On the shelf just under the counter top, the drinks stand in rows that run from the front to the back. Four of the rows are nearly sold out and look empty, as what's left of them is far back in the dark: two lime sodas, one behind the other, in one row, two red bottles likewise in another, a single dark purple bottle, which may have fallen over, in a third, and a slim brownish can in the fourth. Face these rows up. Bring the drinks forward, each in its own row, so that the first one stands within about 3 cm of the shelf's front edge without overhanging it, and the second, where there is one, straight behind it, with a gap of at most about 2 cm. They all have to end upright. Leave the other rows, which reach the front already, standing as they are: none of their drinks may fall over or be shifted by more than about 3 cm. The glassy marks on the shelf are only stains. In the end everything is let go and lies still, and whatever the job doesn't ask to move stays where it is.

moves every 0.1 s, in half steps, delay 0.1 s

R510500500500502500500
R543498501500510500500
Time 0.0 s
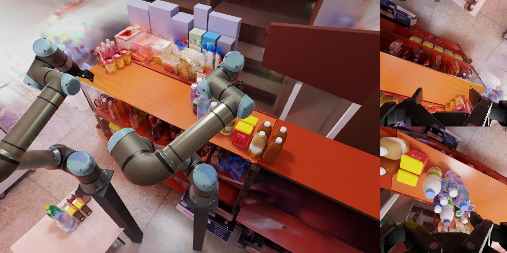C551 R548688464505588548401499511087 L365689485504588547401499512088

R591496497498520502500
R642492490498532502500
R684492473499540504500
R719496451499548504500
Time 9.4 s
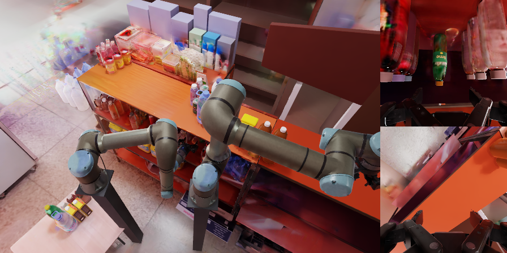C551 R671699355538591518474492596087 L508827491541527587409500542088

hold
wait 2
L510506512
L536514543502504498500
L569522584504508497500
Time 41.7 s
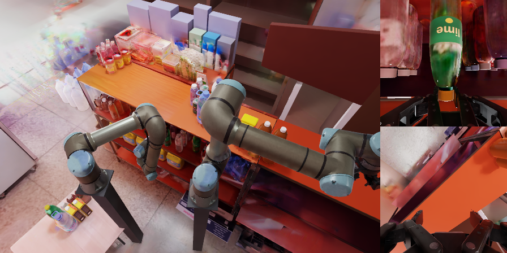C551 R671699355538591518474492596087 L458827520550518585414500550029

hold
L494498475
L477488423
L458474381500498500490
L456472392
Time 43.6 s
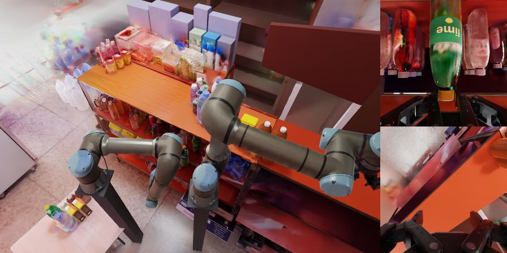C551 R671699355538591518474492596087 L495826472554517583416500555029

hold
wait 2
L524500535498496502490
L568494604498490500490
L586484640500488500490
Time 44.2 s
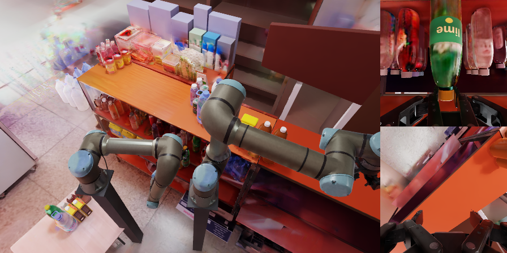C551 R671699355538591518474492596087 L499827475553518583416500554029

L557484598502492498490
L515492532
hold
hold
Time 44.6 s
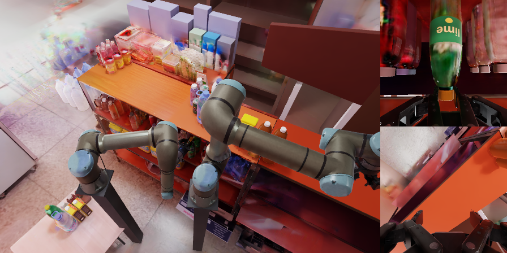C551 R671699355538591518474492596087 L507825490549517585413500550029

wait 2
L507508503
L513518508
L512520508
L503520506
L498520502
L500520502
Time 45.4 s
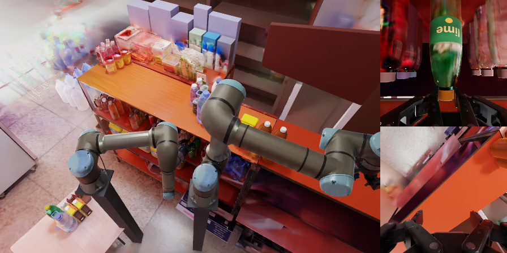C551 R671699355538591518474492596087 L509828490549517585413500550029

L498516502
L498508502500500502531
L498506502500500502531
L498502502500500502531
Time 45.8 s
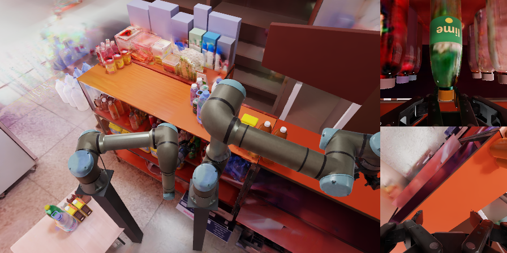C551 R671699355538591518474492596087 L509830490549517585413500550033

L498502500500500500523
L498502500500500500511
hold
hold
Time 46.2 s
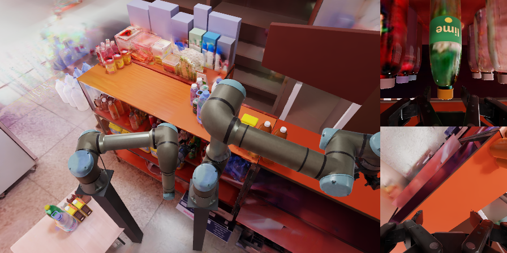C551 R671699355538591518474492596087 L509830491549517585413500550060

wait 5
L497490496
L494480491
L491468485
L495466483
L495466483
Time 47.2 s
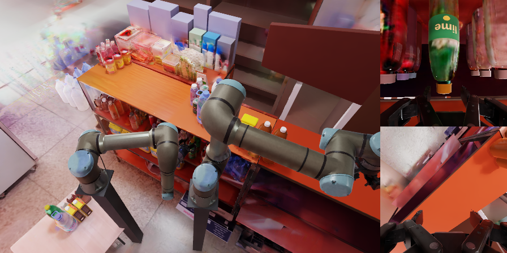C551 R671699355538591518474492596087 L508827489549517585413500550060

L495468485
L493470485
L496480490
L501490496
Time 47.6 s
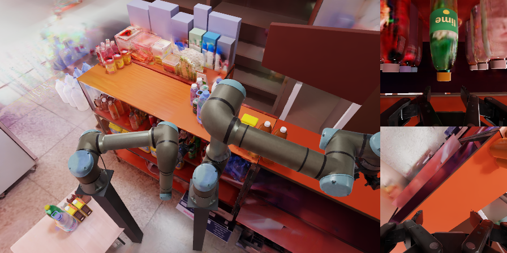C551 R671699355538591518474492596087 L506822487549517585413500550060

L504496499
L502498500
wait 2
L468514514498500502500
L379554543491498506500
L270594569484494511500
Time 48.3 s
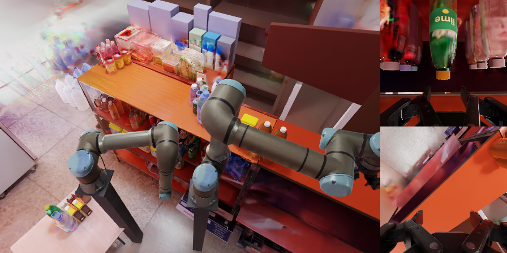C551 R671699355538591518474492596087 L503823488549518585413500550060

L314576551487496508500
L295566536486494511500
L300552517483494509500
L285550514481492509500
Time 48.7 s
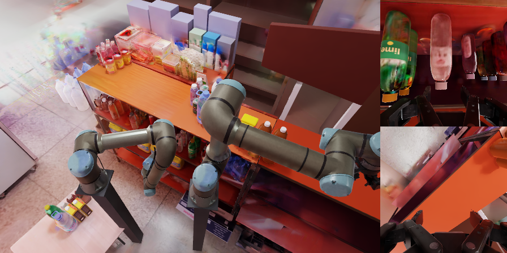C551 R671699355538591518474492596087 L467836497545528584412499548060

L401522500490498504500
L473506498
hold
hold
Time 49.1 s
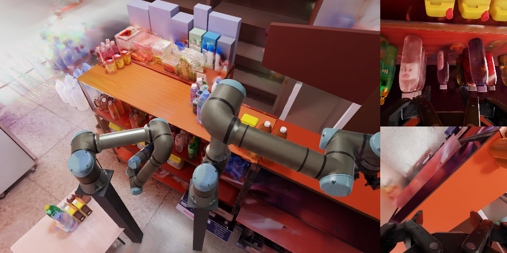C551 R671699355538591518474492596087 L448840497543535583411500546060

hold
L511508514
L541524554500502498500
L578530613502506498500
L594516663503508495500
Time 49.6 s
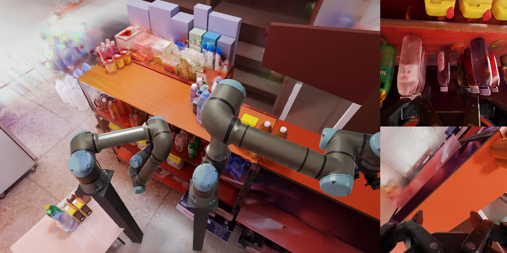C551 R671699355538591518474492596087 L452843503544535583412500547060

L582490677508508497500
L552478639506504497500
L522484571
L505494519
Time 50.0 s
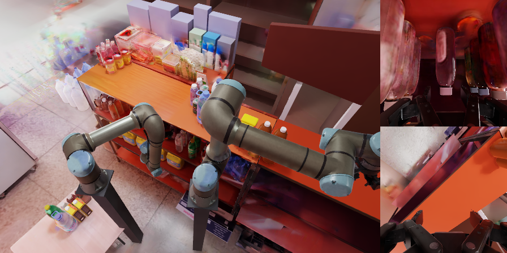C551 R671699355538591518474492596087 L465843530548531582413500550060

hold
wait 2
L508498509
L511500516
L514500524
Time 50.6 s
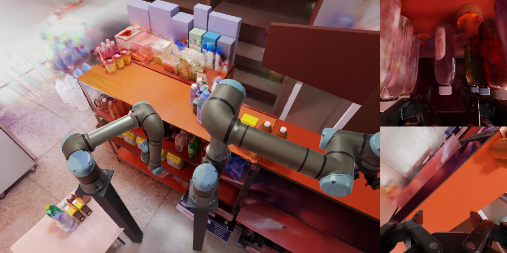C551 R671699355538591518474492596087 L466842532548531582413500550060

L510502523
L510502521
L504502513
L504500512
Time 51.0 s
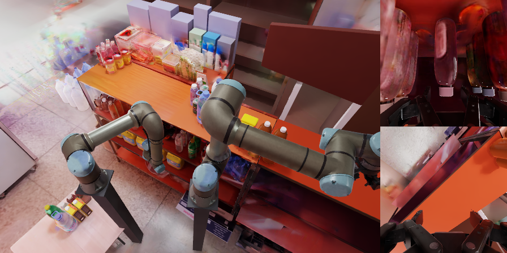C551 R671699355538591518474492596087 L468842535548531582413500550060

L504500512
L506502513
L506502513
L506502511
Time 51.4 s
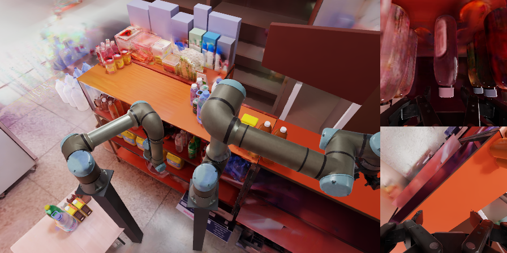C551 R671699355538591518474492596087 L469843537548531582413500550060

L501502508
L501502508
L501502508
L504502510
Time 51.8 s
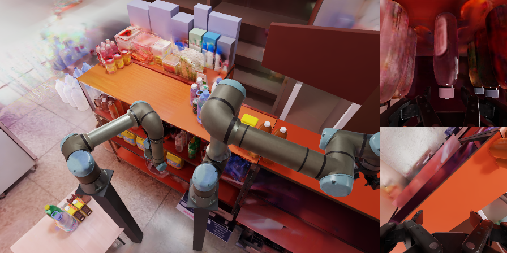C551 R671699355538591518474492596087 L470843539548531582413500550060

L501502506
L499502504500500500460
L498502500500500500460
L498502500500500500460
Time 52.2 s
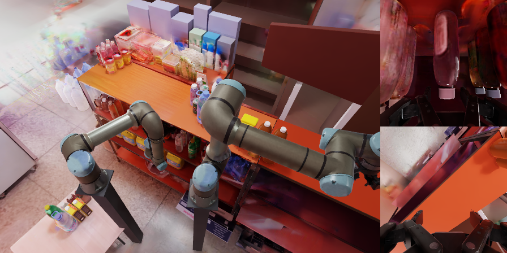C551 R671699355538591518474492596087 L470843539548531582413500550051

L498502500500500500460
L498502500500500500470
L498502500500500500471
L498502500500500500471
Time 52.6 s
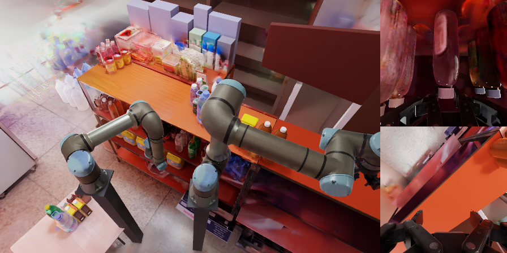C551 R671699355538591518474492596087 L470842540548531582413500550030

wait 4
L500490500
L500478500
L500478500
L502484502
L502494502
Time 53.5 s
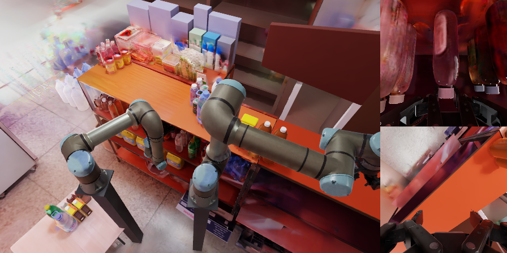C551 R671699355538591518474492596087 L470841539548531582413500550029

L502494502
L502494502
L500496500
hold
hold
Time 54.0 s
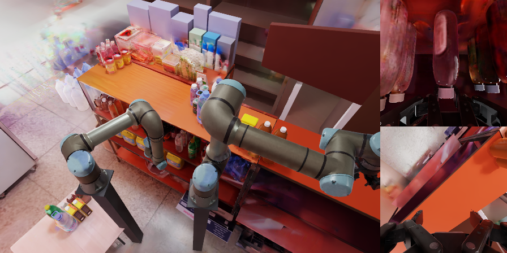C551 R671699355538591518474492596087 L470840540548531582413500550029

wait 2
L487504472500498502490
L457508410500492502490
L424504361500488500490
L422498371498490500490
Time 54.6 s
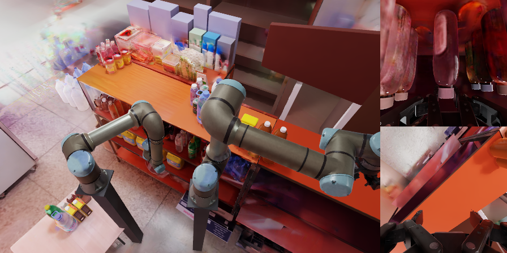C551 R671699355538591518474492596087 L465840531545531584412500548029

L455496435
L487500482
hold
L498504498
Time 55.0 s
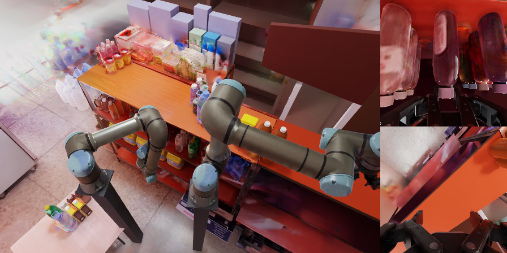C551 R671699355538591518474492596087 L458839519543531585411500545029

L498504498
hold
hold
hold
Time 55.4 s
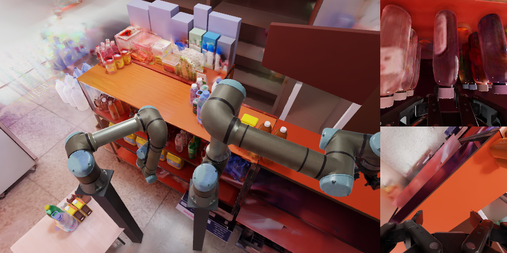C551 R671699355538591518474492596087 L458840518543531585411500545029

L498508500
L496516503
L496518503
L498514502
L500506500502500500531
L500504500502500500531
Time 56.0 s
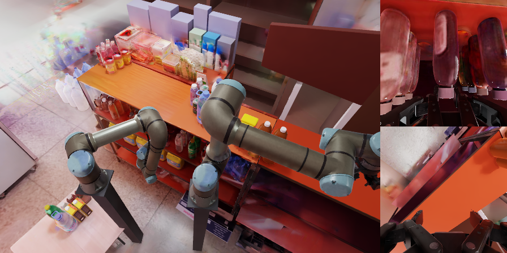C551 R671699355538591518474492596087 L457842519543531585411500545029

L500502500500500500531
L500502500500500500523
L502500500500500500511
hold
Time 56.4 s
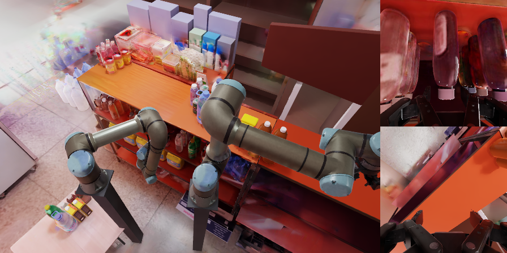C551 R671699355538591518474492596087 L457843519543531585411500545060

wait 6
L497490494
L494478489
L491470485
L494470487
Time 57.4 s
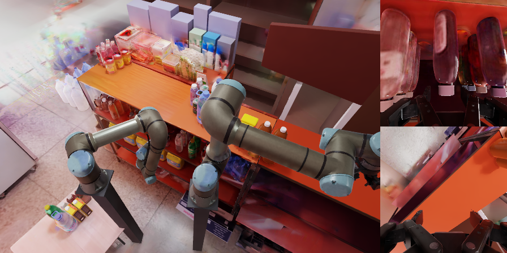C551 R671699355538591518474492596087 L456841518542531585411500545060

L494470487
L493470485
L494472487
L497484492
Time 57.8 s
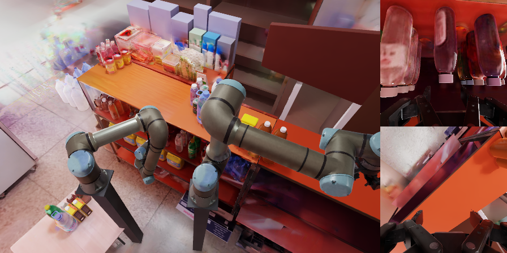C551 R671699355538591518474492596087 L455835515542531585411500545060

L498494498
hold
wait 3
L489502508
L460504527498498500500
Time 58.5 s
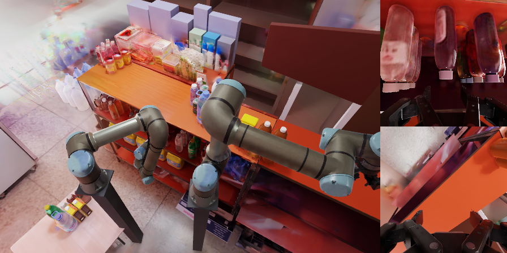C551 R671699355538591518474492596087 L455834514543530585411500545060

L418508552496496503500
L376510569496494503500
L348508574496494501500
L331506569498494500500
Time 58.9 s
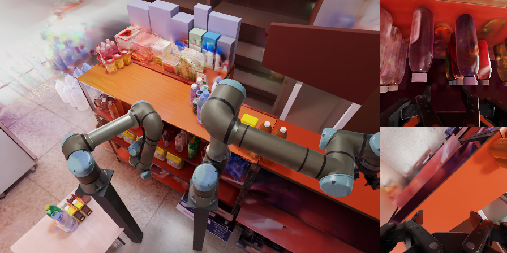C551 R671699355538591518474492596087 L440836523540533586410500543060

L329504555500494500500
L340502539
L370500524502496500500
L415500512
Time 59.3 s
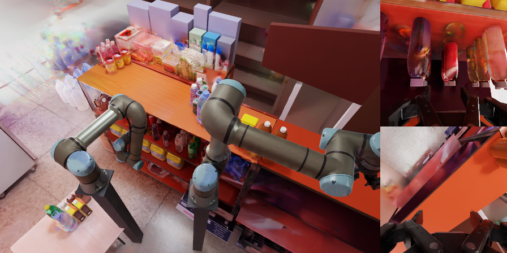C551 R671699355538591518474492596087 L410836533538533587408500540060

L462500504
L490500500
hold
hold
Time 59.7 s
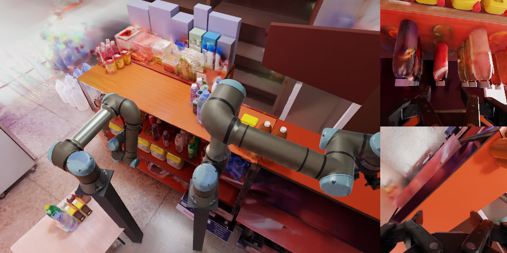C551 R671699355538591518474492596087 L403836534537532587408500539060

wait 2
L509508519
L535522565500506500500
L566532625502514500500
L580524665502520500500
L574506666504518499500
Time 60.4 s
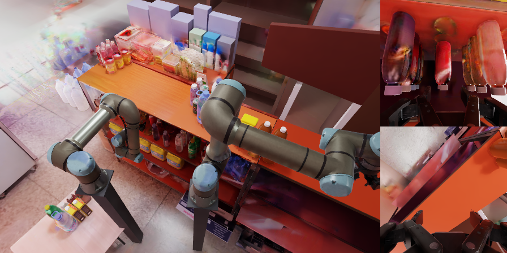C551 R671699355538591518474492596087 L410840547541532585410500544060

L549494622502512498500
L522492561502506498500
L505496517
L501494504
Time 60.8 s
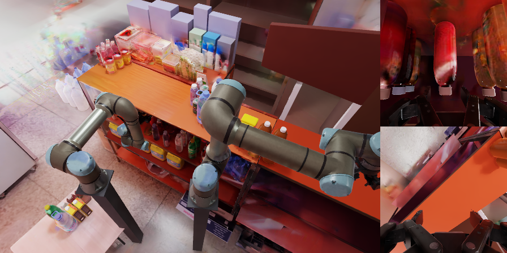C551 R671699355538591518474492596087 L418841566548531582413500550060

L498496502
L498496502
hold
hold
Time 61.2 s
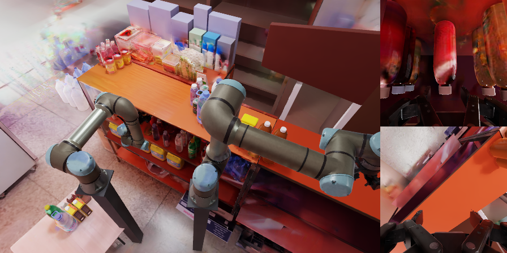C551 R671699355538591518474492596087 L418840567548531582413500550060

hold
L506500509
L511502518
L514502524
L513504520
L513506514
L510506511
